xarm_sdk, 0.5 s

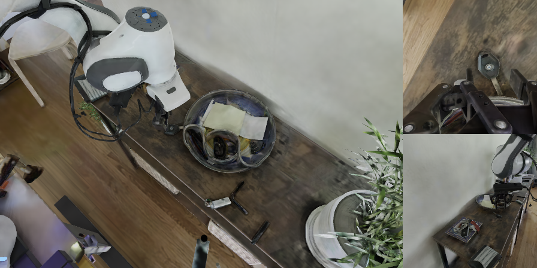R 530 -115 75, -2 0 -100, 85 53 -2, 49. Camera 307 -437 728, 35 29 -89, 65 -76 1
arm.set_servo_cartesian([530.1, -114.6, 75.3, -178.9, -0.6, 121.9])
arm.set_gripper_position(476)

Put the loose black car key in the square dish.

arm.set_servo_cartesian([537.0, -117.6, 67.8, -180.1, 0.4, 121.3])
arm.set_gripper_position(472)
